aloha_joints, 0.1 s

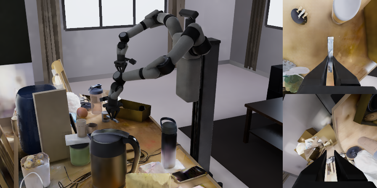R joints -64 92 -74 -104 -28 -40 -52, 306 -384 212, 0 1 -100, 66 75 1, 21. L joints -52 13 -66 -71 12 60 -44, 488 39 71, 1 -9 -100, -94 -35 2, 12. Camera 913 1703 845, -32 -88 -34, -94 34 0
[-0.912, 0.219, -1.157, -1.233, 0.207, 1.053, -0.760, 0.14, -1.114, 1.599, -1.284, -1.815, -0.485, -0.703, -0.908, 0.24]

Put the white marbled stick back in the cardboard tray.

[-0.930, 0.239, -1.161, -1.274, 0.221, 1.077, -0.746, 0.00, -1.114, 1.599, -1.284, -1.815, -0.485, -0.703, -0.908, 0.23]
